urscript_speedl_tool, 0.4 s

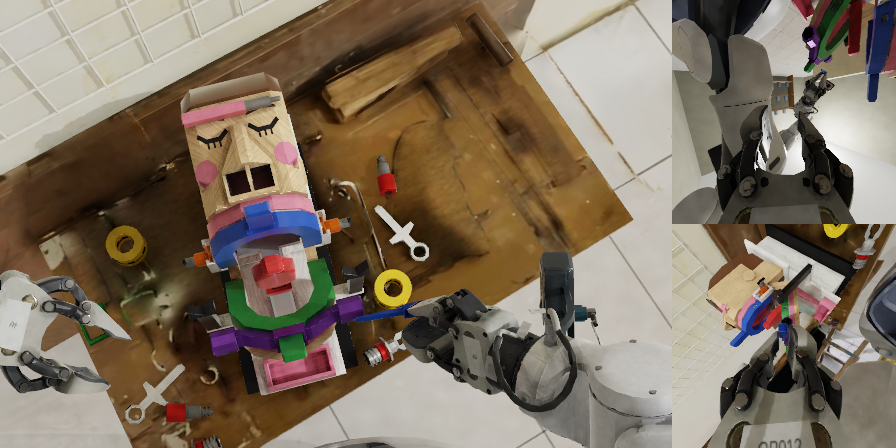R 80 865 139, -63 64 44, 14 65 -75, 10. L -194 775 88, 79 55 -26, 35 -5 94, 35. Camera 1114, 0 97 26, 100 0 0

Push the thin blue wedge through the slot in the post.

speedl(in_tool([-0.053, 0.007, 0.014, 0.06, 0.02, -0.14]), a=5) # right
rq_move(255) # right
speedl(in_tool([0.000, 0.000, 0.000, 0.00, 0.00, 0.00]), a=5) # left
rq_move(182) # left
